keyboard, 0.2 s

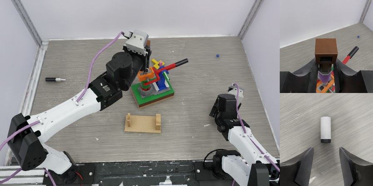R 361 909 438, 35 63 69, 90 -1 -44, 45. L 17 607 537, 42 3 91, 91 1 -42, 25. Camera 959, -1 86 51, 100 1 0

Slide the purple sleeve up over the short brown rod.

L> x16
